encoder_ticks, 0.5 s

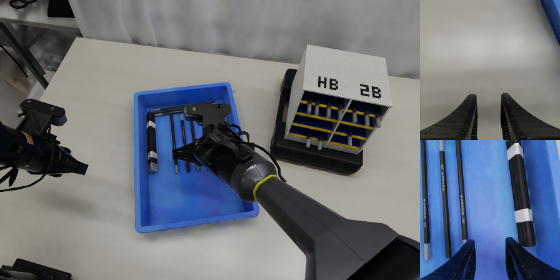R joints 43 119 -82 -20 36 42, 363 25 91, 43 16 -89, 33 -94 -1, 25. L joints 2 73 -38 -2 45 5, 241 300 136, 27 0 -96, -4 -100 -1, 20. Camera 82 -42 654, 47 12 -87, 24 -97 0
2541,3401,1115,1823,2455,2522,25,2066,2875,1617,2028,2556,2109,20

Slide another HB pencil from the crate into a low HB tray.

2590,3482,1110,1766,2394,2597,26,2066,2875,1617,2028,2556,2109,20
